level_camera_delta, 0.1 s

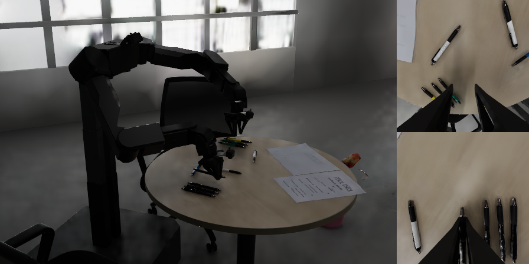R 77 760 1576, 33 94 -9, -50 9 -86, 9. L 173 689 1891, 1 99 -17, -85 -8 -53, 41. Camera 797, 0 34 94, 100 0 0

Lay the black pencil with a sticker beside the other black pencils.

R499508490491495504495 L496506503506502493501
